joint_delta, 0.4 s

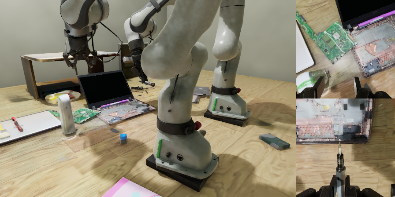R joints 3 2 21 -131 16 113 27, 362 -29 192, -40 11 -91, -22 -97 -2, 17. L joints -7 -22 14 -148 -11 138 49, 469 284 279, 24 -20 -95, -57 -82 3, 52. Camera -290 772 437, 58 -74 -32, -79 -62 0

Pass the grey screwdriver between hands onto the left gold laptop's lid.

R519535508579546499684483 L485394440423517484456499
